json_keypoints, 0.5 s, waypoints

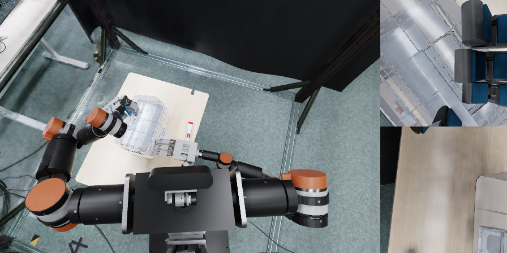R 210 57 96, -4 14 -99, -73 -68 -7, 139, tips -101 -33 150, -163 -200 127, -132 -216 127, -103 -234 125. L 449 262 230, -27 -46 -85, 35 77 -53, 0, tips -101 72 131, -86 93 120, -47 85 85, -23 100 74. Camera -9 -26 1222, 35 -1 -94, -4 -100 -1
{"right": {"points": [214.4, 40.3, 215.0, 268.0, 111.8, 102.1, 152.1, 3.0, 90.6], "thumb": [-101.0, -33.3, 149.5], "index": [-163.3, -199.7, 127.4], "middle": [-132.4, -215.8, 127.0], "ring": [-103.1, -233.5, 125.1]}, "left": {"points": [481.5, 317.5, 331.0, 452.7, 269.8, 224.2, 445.7, 254.4, 234.9], "thumb": [-100.9, 72.1, 131.3], "index": [-85.6, 93.5, 120.0], "middle": [-47.4, 85.4, 85.4], "ring": [-23.2, 100.5, 74.0]}}

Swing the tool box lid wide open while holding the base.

{"right": {"points": [215.7, 44.8, 213.8, 269.9, 117.2, 100.9, 152.3, 7.0, 89.4], "thumb": [-101.6, -33.7, 149.4], "index": [-162.0, -198.0, 128.6], "middle": [-132.1, -215.3, 127.4], "ring": [-102.9, -233.3, 125.2]}, "left": {"points": [483.0, 318.4, 332.8, 454.6, 270.8, 225.9, 447.5, 255.4, 236.5], "thumb": [-101.1, 73.0, 130.6], "index": [-85.5, 93.2, 119.7], "middle": [-47.6, 85.9, 86.3], "ring": [-23.4, 100.9, 75.2]}}
